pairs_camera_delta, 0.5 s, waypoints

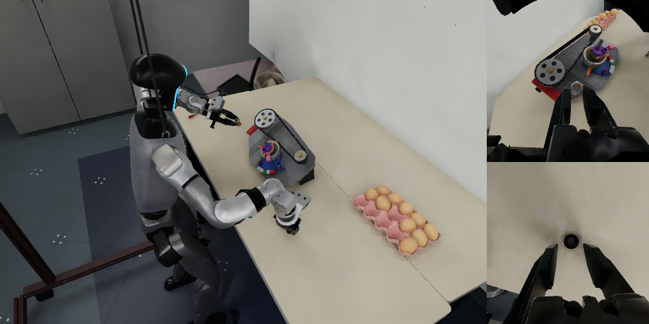R 138 204 1028, 17 56 81, 76 45 -47, 37. L -29 -149 1228, 92 37 11, -30 88 -37, 17. Camera 863, 0 -74 -67

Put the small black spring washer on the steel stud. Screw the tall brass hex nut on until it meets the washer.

R: position x=+6 y=-3 z=-7 rotation rx=+1.1 ry=+1.8 rz=-0.1 grip=+1 | L: position x=+0 y=+0 z=+0 grip=-17
